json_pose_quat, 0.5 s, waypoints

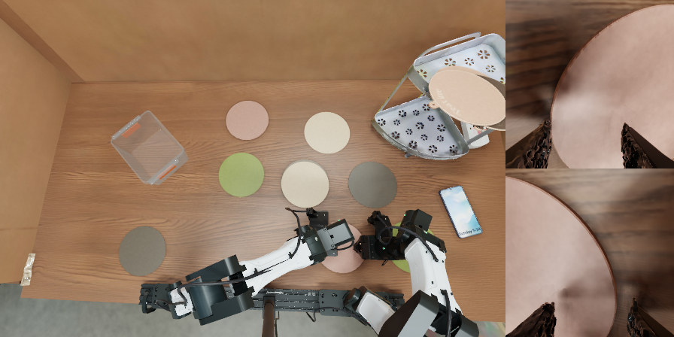R 158 -299 24, 0 28 -96, 0 -96 -28, 46. L 163 -168 31, 0 -30 -96, 1 -95 30, 45. Camera 152 -10 945, 27 7 -96, 3 -100 -6
{"right": {"position": [0.158, -0.299, 0.024], "rotation": [0.141, -0.990, 0.002, 0.001], "gripper": 0.046}, "left": {"position": [0.163, -0.168, 0.031], "rotation": [0.150, 0.989, 0.006, -0.003], "gripper": 0.045}}

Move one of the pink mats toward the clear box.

{"right": {"position": [0.157, -0.298, 0.023], "rotation": [0.138, -0.990, 0.002, 0.005]}, "left": {"position": [0.159, -0.159, 0.022], "rotation": [0.136, 0.991, 0.007, -0.007], "gripper": 0.044}}
